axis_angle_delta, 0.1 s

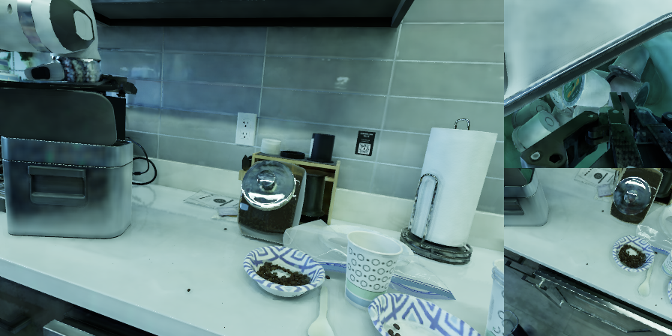R 585 363 173, 15 4 -99, 18 -98 -1, 7. Camera 258 -278 300, 84 51 -18, 54 -84 10

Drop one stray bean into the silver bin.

position: 0.4 0.1 0.3; rotation: 0.14 -0.97 0.21 2.2; gripper: 0.0
